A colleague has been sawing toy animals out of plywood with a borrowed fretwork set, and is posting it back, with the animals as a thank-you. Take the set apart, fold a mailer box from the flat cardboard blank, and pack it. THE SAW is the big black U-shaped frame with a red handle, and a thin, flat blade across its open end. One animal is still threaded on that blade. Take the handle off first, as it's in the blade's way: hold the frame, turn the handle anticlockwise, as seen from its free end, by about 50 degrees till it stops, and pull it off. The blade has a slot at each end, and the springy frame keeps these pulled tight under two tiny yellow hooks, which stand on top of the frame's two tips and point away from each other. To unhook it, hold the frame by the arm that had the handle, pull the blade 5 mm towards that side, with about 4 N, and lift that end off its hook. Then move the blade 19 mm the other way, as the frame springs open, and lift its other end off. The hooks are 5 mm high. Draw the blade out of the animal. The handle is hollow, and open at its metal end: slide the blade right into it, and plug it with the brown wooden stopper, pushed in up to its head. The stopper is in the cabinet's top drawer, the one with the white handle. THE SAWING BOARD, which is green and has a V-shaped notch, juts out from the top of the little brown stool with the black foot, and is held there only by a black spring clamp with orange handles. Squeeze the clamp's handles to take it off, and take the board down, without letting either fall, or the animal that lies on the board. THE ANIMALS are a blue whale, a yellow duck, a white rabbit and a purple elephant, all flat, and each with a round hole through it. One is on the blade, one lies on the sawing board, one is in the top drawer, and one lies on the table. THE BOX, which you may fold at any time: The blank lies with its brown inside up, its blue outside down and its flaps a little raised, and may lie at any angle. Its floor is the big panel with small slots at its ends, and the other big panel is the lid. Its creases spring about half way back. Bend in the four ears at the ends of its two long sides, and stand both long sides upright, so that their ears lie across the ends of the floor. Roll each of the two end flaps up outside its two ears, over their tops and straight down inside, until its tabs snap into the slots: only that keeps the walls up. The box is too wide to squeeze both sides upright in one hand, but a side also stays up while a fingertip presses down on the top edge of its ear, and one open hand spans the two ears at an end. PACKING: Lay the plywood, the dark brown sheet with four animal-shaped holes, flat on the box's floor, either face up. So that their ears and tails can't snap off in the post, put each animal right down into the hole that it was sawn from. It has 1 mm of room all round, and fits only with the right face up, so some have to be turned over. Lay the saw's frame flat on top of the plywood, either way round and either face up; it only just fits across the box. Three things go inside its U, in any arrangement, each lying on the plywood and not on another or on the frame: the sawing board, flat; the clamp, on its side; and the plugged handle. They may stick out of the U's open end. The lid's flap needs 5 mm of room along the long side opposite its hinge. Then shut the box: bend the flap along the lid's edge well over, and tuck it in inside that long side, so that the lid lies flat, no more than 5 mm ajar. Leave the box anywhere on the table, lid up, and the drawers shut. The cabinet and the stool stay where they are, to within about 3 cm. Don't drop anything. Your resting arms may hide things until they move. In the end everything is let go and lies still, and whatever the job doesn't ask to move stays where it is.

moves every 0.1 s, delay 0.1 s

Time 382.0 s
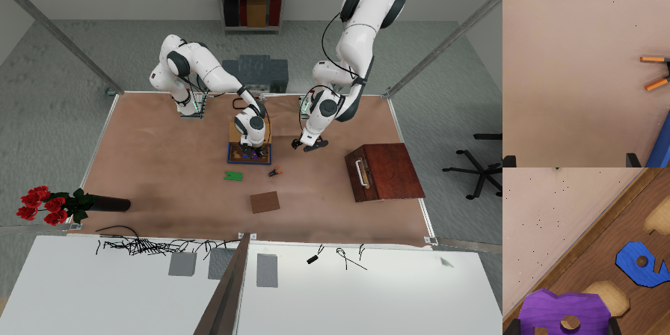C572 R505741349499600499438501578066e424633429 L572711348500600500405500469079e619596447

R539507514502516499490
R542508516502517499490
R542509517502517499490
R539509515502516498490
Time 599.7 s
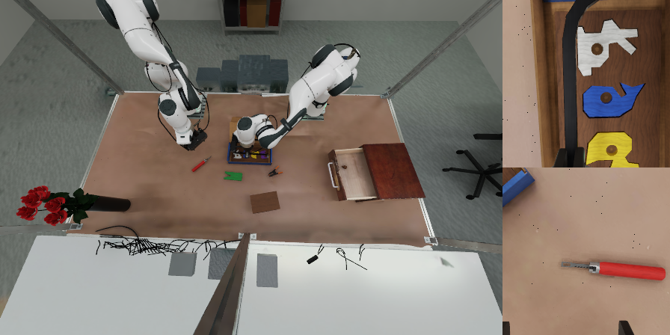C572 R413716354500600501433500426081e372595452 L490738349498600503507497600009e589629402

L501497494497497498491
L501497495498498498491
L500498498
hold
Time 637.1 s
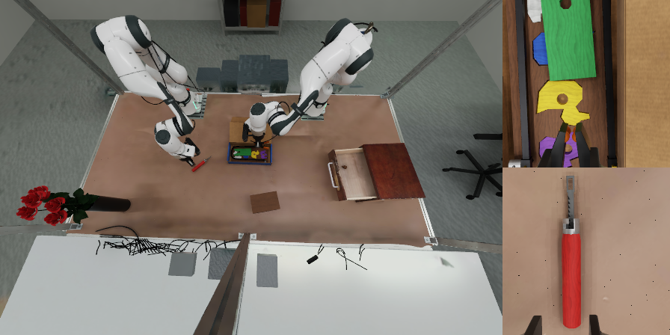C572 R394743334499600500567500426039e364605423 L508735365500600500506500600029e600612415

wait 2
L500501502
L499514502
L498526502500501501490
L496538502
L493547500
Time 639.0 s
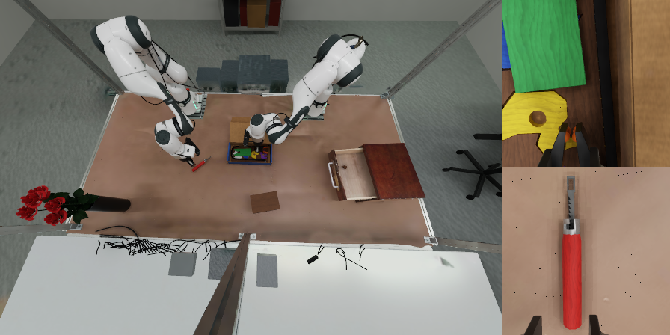C572 R394743334499600500567500426039e364605423 L508758367502600501509499600029e594622406

L489514494
L490512494
L490510494
L491510494
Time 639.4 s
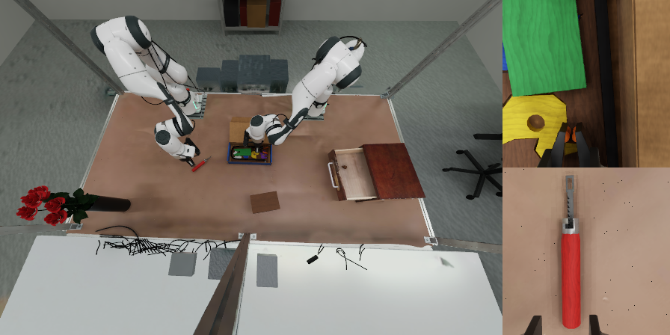C572 R394743334499600500567500426039e364605423 L508760367502600501509499600029e593623406

L491510495
L492509496
L494508498500499501514
L496504498501500501507
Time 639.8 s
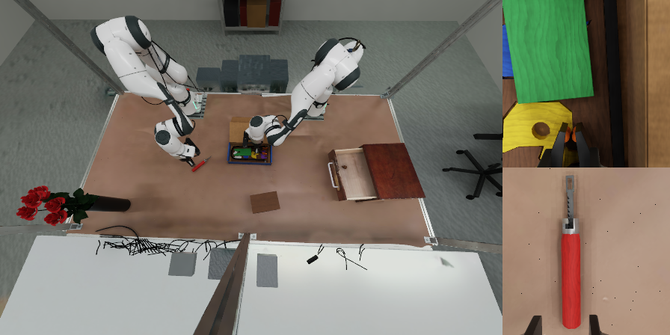C572 R394743334499600500567500426039e364605423 L506761366501600500508500600029e593624405

L499501499500500501507
L500498499
L502497500
L503497501
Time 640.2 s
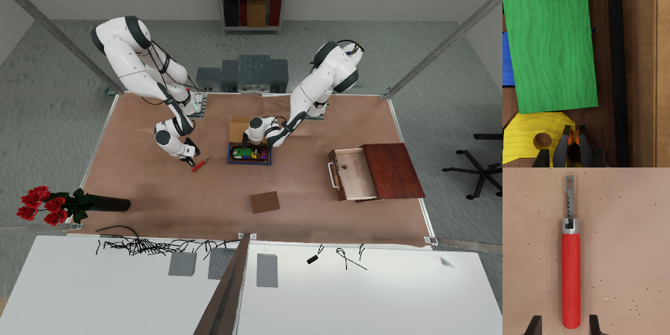C572 R394743334499600500567500426039e364605423 L505763365500600500507500600036e592626404

L503497501
L503497501
L503497501
L503497501
L503497501
L503498501
L503490502
L504483502
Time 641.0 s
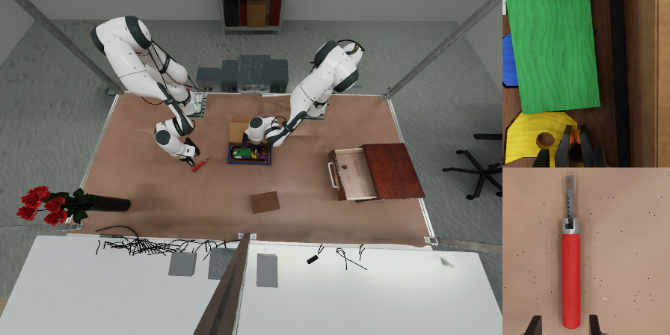C572 R394743334499600500567500426039e364605423 L505762365499600500507501600036e592625404

L504474503
L504468504
L505462506
L505458508503500499500
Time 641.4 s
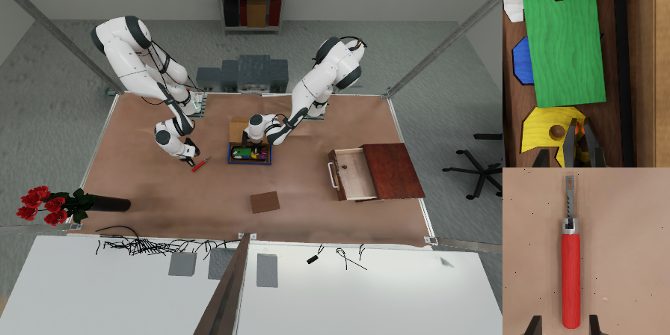C572 R394743334499600500567500426039e364605423 L505754363499600497507503600036e594622407

L505456509504501499500
L504455509504501499500
L504468509504501500500
L503482509505501500500
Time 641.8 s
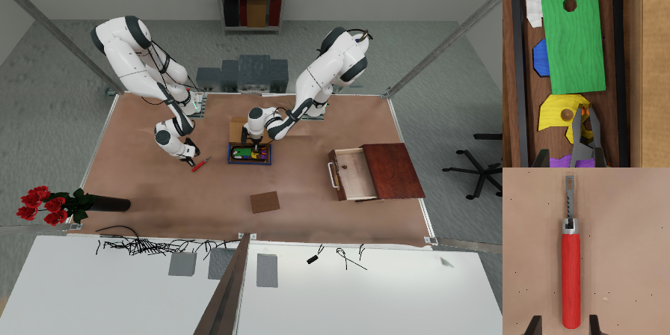C572 R394743334499600500567500426039e364605423 L505741363500600496506504600036e597617411

L503494510505502500500
L502501510506502500500
L501503510506502501500
L500502509506501501500
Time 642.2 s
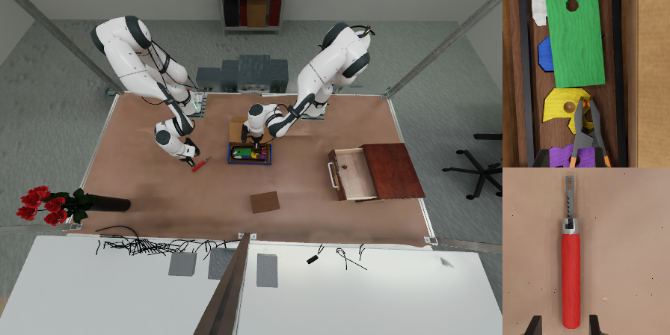C572 R394743334499600500567500426039e364605423 L506740364501600496507504600036e598615413

L499501506504501501500
L499500504
L498500502
L498500502
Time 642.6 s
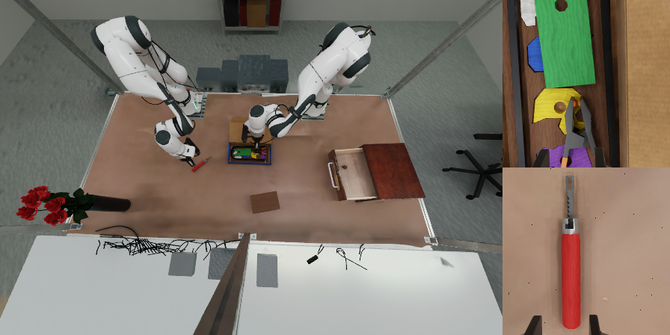C572 R394743334499600500567500426039e364605423 L506740365500600499508501600036e599615412

hold
hold
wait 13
L507480497500500500494
L514459495500501500494
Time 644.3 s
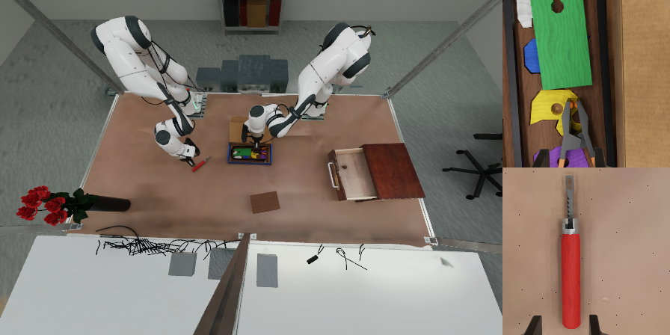C572 R394743334499600500567500426039e364605423 L506740366500600500508500600036e599614413

L526445492500501500494
L536435489498502499500
L546445489497502498500
L552460491497503498500
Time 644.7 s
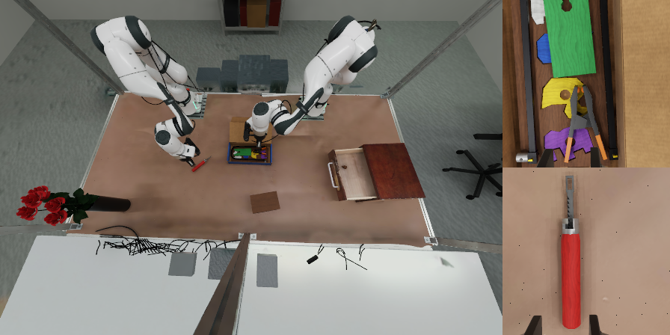C572 R394743334499600500567500426039e364605423 L511725361498600502509498600030e604609418

L551476496497503498500
L552487497498503498500
L553492496498503498500
L552493494498503499500
